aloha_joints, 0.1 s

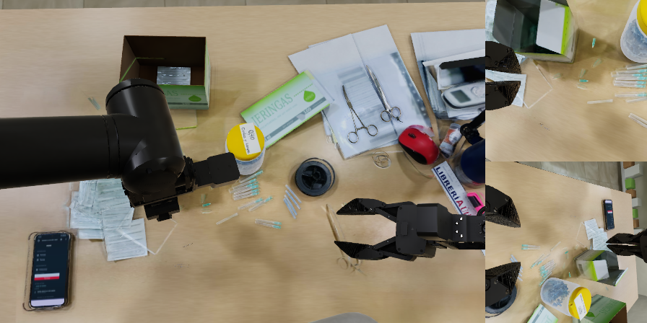R joints 64 -88 -42 -137 -46 14 36, 285 -133 179, 7 76 -64, 100 -9 0, 49. L joints 61 143 55 -119 113 72 14, 317 211 142, -3 14 -99, -95 -32 -2, 8. Camera 207 46 967, 24 1 -97, 4 -100 0
[1.064, 2.499, 0.953, -2.077, 1.972, 1.263, 0.251, 0.09, 1.124, -1.544, -0.733, -2.386, -0.811, 0.245, 0.633, 0.53]

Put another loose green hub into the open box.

[1.046, 2.716, 0.953, -1.923, 2.085, 1.237, 0.227, 0.08, 1.124, -1.544, -0.733, -2.386, -0.811, 0.245, 0.633, 0.53]
